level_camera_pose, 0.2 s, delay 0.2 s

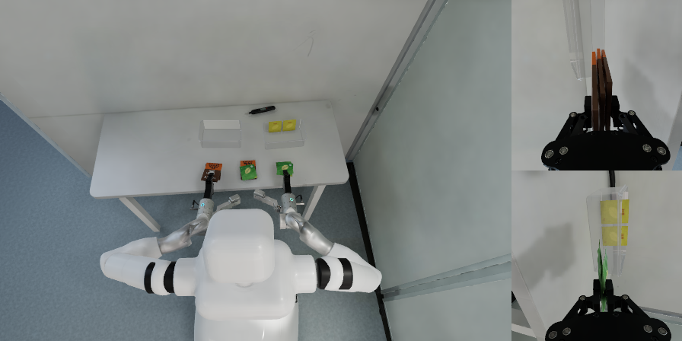R 130 1174 599, -2 28 96, 0 -96 28, 6. L -192 1169 575, 4 29 96, -1 96 -29, 21. Camera 1251, 0 89 46, 100 0 0
R533793400498528596500404528006 L452792394504529596499596471021

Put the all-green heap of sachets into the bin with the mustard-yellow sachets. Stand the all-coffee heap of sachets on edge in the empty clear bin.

R532790404497537593499407537000 L451788400503538592499592462000
